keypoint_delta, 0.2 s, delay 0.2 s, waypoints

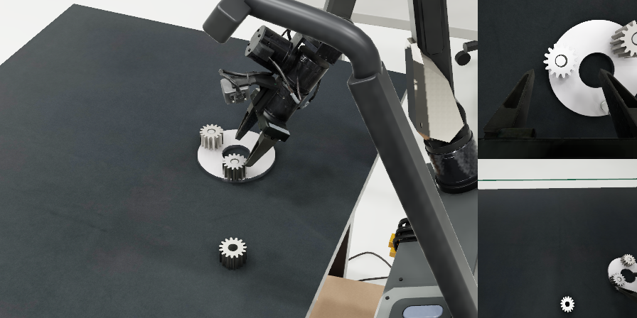R 9 782 947, -54 83 -10, -19 0 98, 67. Camera 841, 0 65 76, 100 0 0

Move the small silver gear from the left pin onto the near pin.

R495501490470482506480483499
